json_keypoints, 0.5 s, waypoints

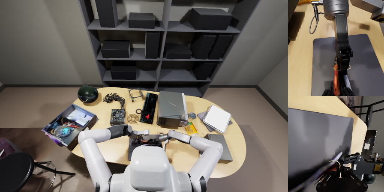R 349 -25 50, 0 82 -57, 0 57 82, 1. L 371 12 31, -4 -55 -83, -100 8 -1, 18. Camera -67 59 1172, 67 -5 -74, -3 -100 3
{"right": {"points": [349.3, -123.0, 118.8, 349.0, -30.8, 41.3, 349.0, -18.6, 58.8]}, "left": {"points": [376.4, 78.5, 130.6, 352.5, 13.8, 30.6, 390.3, 10.6, 30.8]}}

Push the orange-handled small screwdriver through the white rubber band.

{"right": {"points": [349.3, -123.1, 118.8, 349.0, -30.6, 41.7, 349.0, -19.1, 58.1]}, "left": {"points": [376.2, 76.8, 131.2, 344.5, 13.4, 30.9, 397.2, 8.6, 31.2]}}
